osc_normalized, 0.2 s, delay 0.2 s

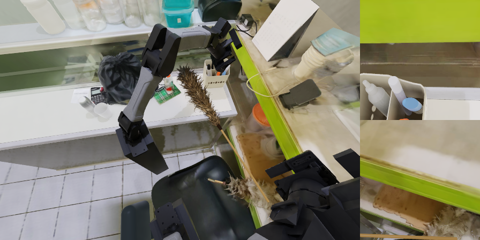R 339 -214 383, 76 0 -65, 0 -100 0, 74. L 565 343 209, 66 -12 -74, -28 -95 -10, 73. Camera 87 -91 778, 21 39 -90, 88 -47 0

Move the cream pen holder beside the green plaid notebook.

[0.000, 0.000, 0.000, 0.000, 0.000, 0.000, -1.00, 0.057, 0.016, -0.111, 0.000, 0.008, 0.003, -0.98]
